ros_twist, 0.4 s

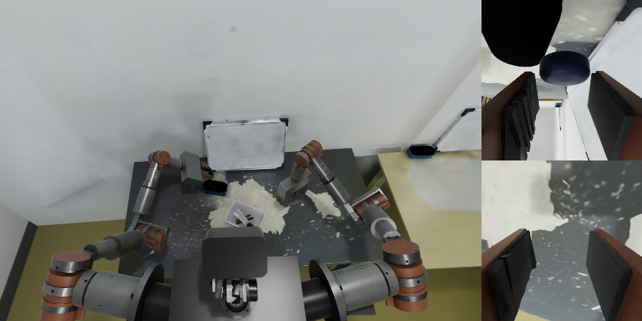R 440 -249 130, -1 0 -100, 57 -82 -1, 35. L 577 129 108, 13 -73 -67, 99 16 1, 33. Camera -132 -4 1270, 56 -2 -83, -3 -100 0

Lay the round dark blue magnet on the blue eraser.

right_twist: {linear: {x: 0.000, y: 0.000, z: 0.000}, angular: {x: 0.00, y: 0.00, z: 0.00}}
right_gripper: {position: 0.035}
left_twist: {linear: {x: -0.079, y: -0.041, z: -0.013}, angular: {x: 0.01, y: 0.02, z: -0.33}}
left_gripper: {position: 0.022}
